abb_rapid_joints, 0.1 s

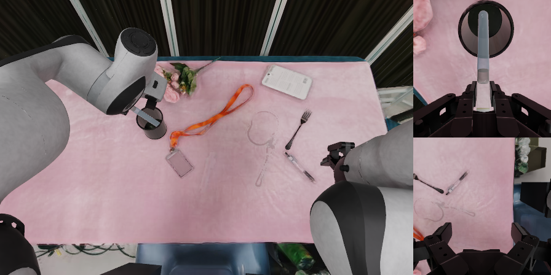R joints 0 -42 0 -152 -1 113 45, 338 -252 329, 4 -1 -100, -100 -1 -4, 85. L joints 4 14 -7 -121 33 133 26, 577 278 171, 6 37 -93, -99 14 -1, 19. Camera 225 -3 866, 35 3 -94, 8 -100 0
T_ROB_R: MoveAbsJ [0.0,-41.5,0.0,-152.3,-0.6,113.1,44.6], vmax, fine, tool0;
T_ROB_R: g_MoveTo 84.9;
T_ROB_L: MoveAbsJ [3.6,14.2,-7.3,-121.3,32.6,132.5,26.4], vmax, fine, tool0;
T_ROB_L: g_MoveTo 18.5;

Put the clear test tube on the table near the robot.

T_ROB_L: MoveAbsJ [4.7,9.5,-7.6,-119.8,27.5,127.4,33.6], vmax, fine, tool0;
T_ROB_L: g_MoveTo 0.0;
